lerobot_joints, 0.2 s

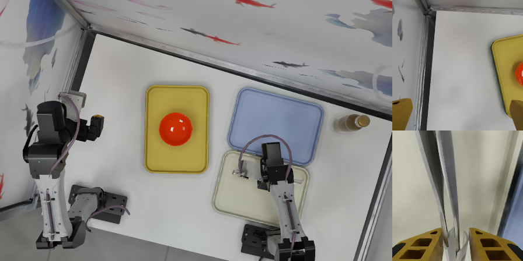R joints 18 87 52 -58 0 -72, 218 -240 62, -5 -2 -100, 100 1 -5, 22. L joints 14 76 97 -83 7 12, 275 355 321, 49 0 -87, 0 -100 0, 94. Camera 255 1 1543, 4 2 -100, 22 -98 -1
{"right_j1.pos": 17.9, "right_j2.pos": 87.3, "right_j3.pos": 52.1, "right_j4.pos": -58.4, "right_j5.pos": 0.5, "right_j6.pos": -72.2, "right_grip.pos": 23, "left_j1.pos": 13.6, "left_j2.pos": 75.9, "left_j3.pos": 97.3, "left_j4.pos": -82.8, "left_j5.pos": 7.4, "left_j6.pos": 12.0, "left_grip.pos": 100}

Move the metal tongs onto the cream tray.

{"right_j1.pos": 23.4, "right_j2.pos": 75.6, "right_j3.pos": 40.8, "right_j4.pos": -56.2, "right_j5.pos": 0.5, "right_j6.pos": -65.2, "right_grip.pos": 0, "left_j1.pos": 13.6, "left_j2.pos": 75.9, "left_j3.pos": 97.3, "left_j4.pos": -82.8, "left_j5.pos": 7.4, "left_j6.pos": 12.0, "left_grip.pos": 100}
